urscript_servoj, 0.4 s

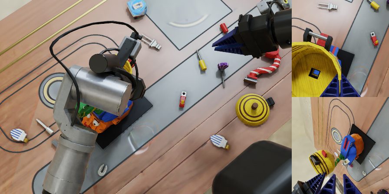R joints -4 -81 -35 -118 -112 66 0, 396 -257 274, 60 53 -60, -60 -19 -78, 13. L joints -102 43 -52 -75 95 83 95, 473 -30 241, 22 -45 -86, -90 -43 -1, 4. Camera 142 183 1201, 26 -21 -94, -63 -78 0
servoj([-0.0721, -1.4153, -0.6042, -2.0653, -1.9482, 1.1596, -0.0005]) # right
rq_move(224) # right
servoj([-1.7754, 0.7500, -0.9077, -1.3102, 1.6536, 1.4564, 1.6506]) # left
rq_move(245) # left

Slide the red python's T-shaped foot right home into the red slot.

rq_move(226) # right
servoj([-1.7552, 0.7854, -0.8971, -1.3410, 1.6657, 1.4569, 1.6597]) # left
rq_move(255) # left
